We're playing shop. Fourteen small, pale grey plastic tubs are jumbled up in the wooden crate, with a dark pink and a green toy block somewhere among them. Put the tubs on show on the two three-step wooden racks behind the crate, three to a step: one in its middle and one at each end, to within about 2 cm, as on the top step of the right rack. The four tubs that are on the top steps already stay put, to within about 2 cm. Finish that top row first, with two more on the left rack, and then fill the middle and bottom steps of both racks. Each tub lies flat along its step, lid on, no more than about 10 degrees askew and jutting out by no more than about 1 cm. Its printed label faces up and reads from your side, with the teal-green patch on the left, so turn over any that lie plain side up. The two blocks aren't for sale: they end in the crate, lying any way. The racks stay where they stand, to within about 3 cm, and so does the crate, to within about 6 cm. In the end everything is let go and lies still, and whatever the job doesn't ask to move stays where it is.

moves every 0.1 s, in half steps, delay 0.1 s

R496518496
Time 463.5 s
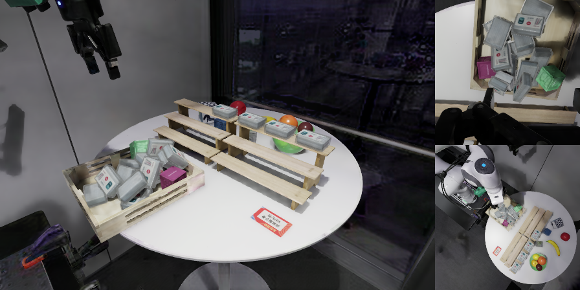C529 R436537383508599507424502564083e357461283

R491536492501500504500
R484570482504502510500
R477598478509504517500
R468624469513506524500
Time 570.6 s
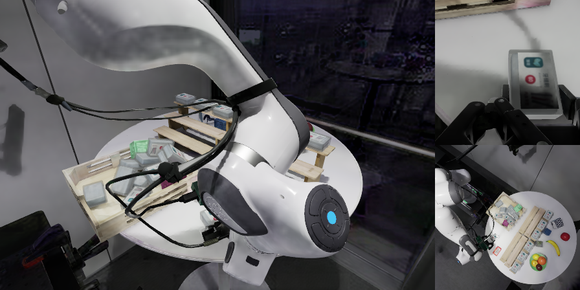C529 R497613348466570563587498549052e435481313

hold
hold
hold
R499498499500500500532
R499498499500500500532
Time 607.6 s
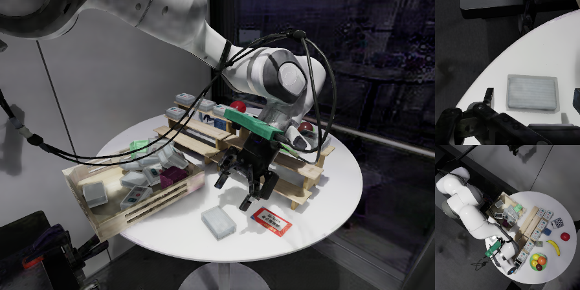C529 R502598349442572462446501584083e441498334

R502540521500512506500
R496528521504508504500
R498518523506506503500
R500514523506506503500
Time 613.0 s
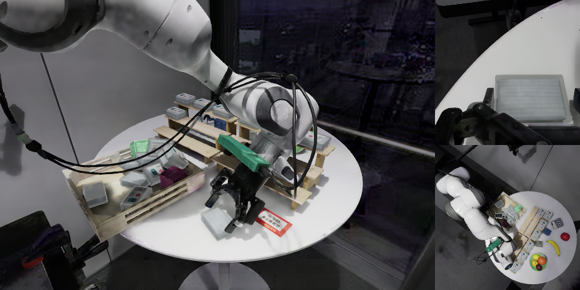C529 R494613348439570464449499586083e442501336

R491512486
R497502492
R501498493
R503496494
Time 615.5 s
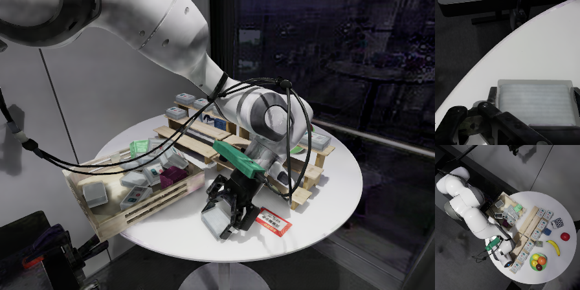C529 R493614346441571463447500585077e440497335

R499480501529504473490
R496482501546506458490
R486480503560510449490
R479478505568512444490
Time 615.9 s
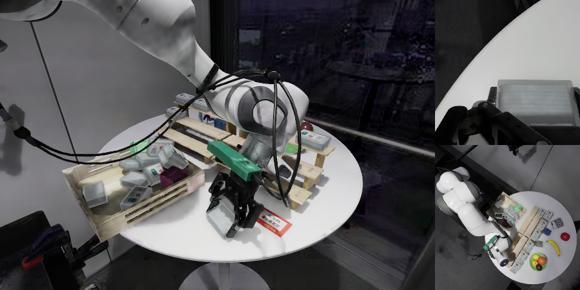C529 R497614347454584472445497583077e434488331

R477480503575512439490
R477482503574512438490
R479484505572510439490
R483488506563508446490
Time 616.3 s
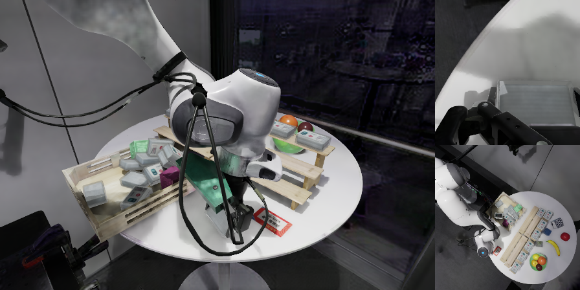C529 R497613348488598514443482580077e420471319

R490490504550504454490
R499492504539502462490
R507492510533502468490
R513492512532500473490
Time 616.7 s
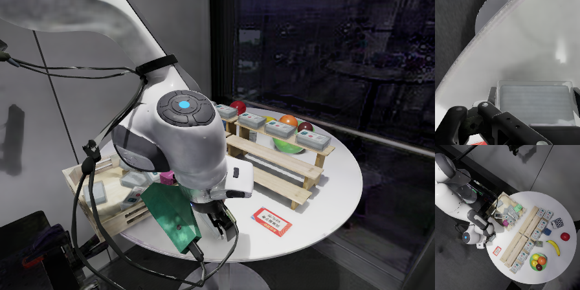C529 R494612348511593535437479575077e415466313

R516490515531500474490
R517490517529498475490
R520488519528498474490
R522488524526496475490
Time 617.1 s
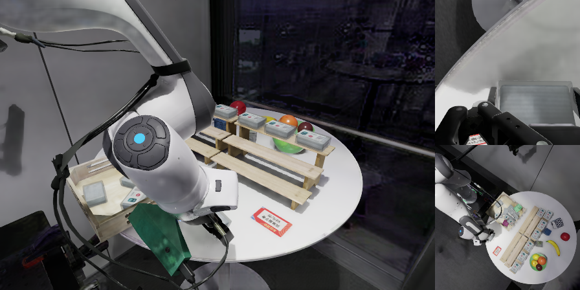C529 R494612347520587544432480571077e415466311

R526486528528494474490
R529486531526490473490
R530486529525488471490
R533488526519486471490
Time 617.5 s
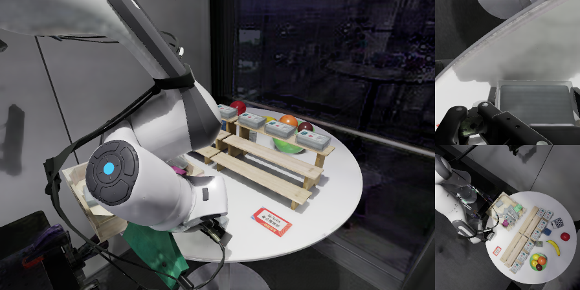C529 R493612348529580553424485563077e415466309

R534488525516484471490
R536492523512484473490
R536494523509484473490
R536502521508488480490
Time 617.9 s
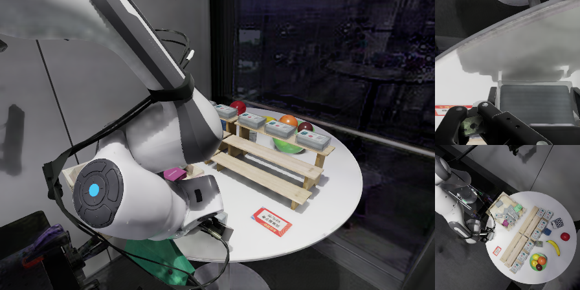C529 R494611349532576557416494554077e415466308

R534508519508492483490
R534514519510498490490
R537518519513502493490
R537512519513506496490
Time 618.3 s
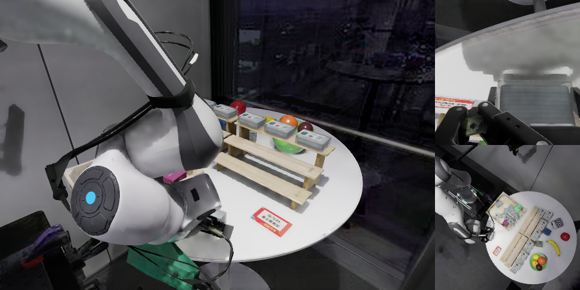C529 R493613349532575558412501547077e417466308

R540508519514508497490
R544502520514508497490
R546498522513508496490
R547496520513508496490
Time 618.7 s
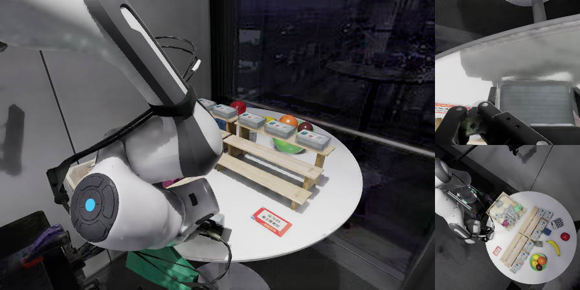C529 R492614349532575558412501547077e418467308

R547496520513508496490
R541498518511506497490
R530502509507506498490
R517504503
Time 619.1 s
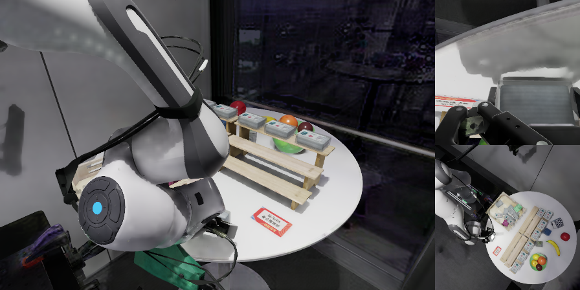C529 R497613351534572561413500549077e419468308

R506504500
hold
R494496500
R494496500
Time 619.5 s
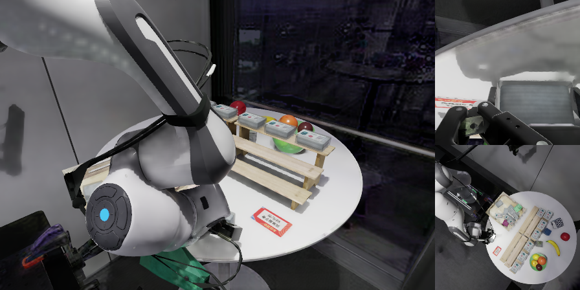C529 R499614351535571561414500551077e422469307

R494496500
R494496500
R494496500
R494496500
R494496500
R494496500
R494496500500498500514
R494496500500498500507
R494496500500498500507
R494496500
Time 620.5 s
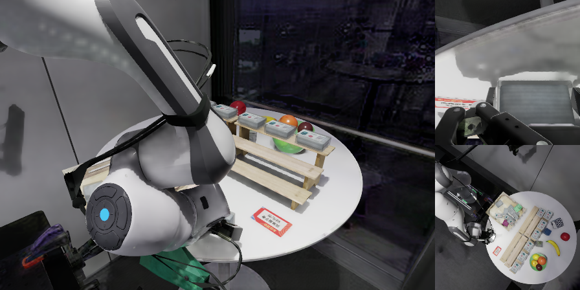C529 R499614351535571561414500550081e422469307

R496496499
R496496499
R499494499
R499494499
R499496499
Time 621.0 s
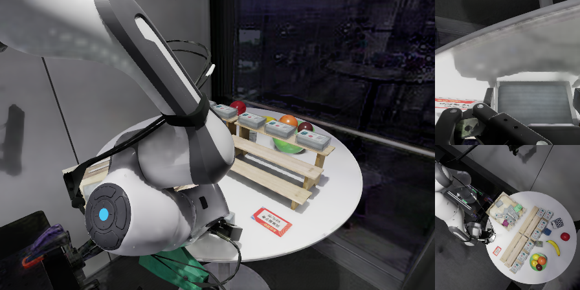C529 R498614351535571561414500550083e421469308

hold
hold
R500502494492500506500
R500502489480500512500
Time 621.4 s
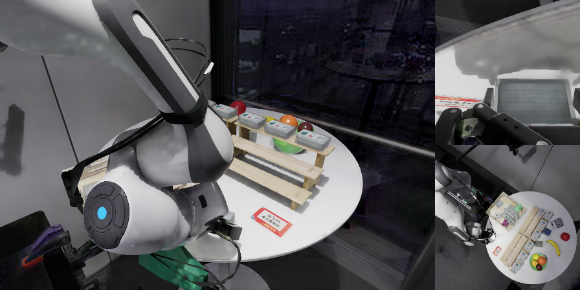C529 R498614351535571561413500549083e420468308

R501500490469502520500
R506494500461504523500
R513488512459506522500
R516490521462506519500
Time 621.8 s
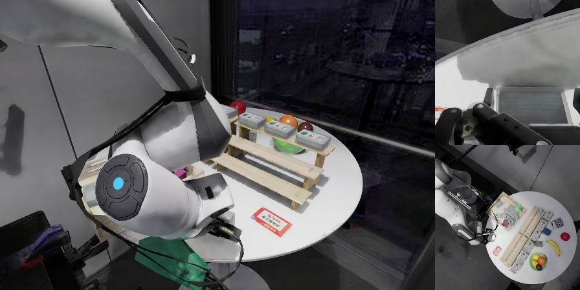C529 R496614348526582551412499548083e419468309

R515494520468506516500
R513500512471506513500
R506506506473506513500
R497508500473508513500
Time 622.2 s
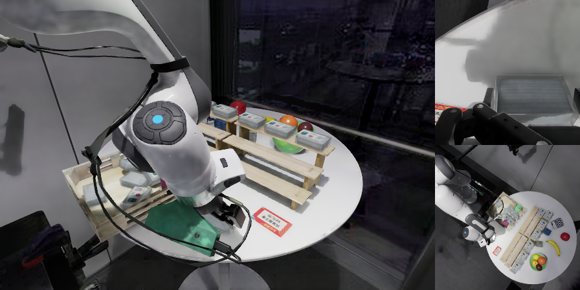C529 R497613351517592534412499547083e416467314

R499506496471508513500
R500500497469506515500
R503496500465506519500
R506492500461506523500
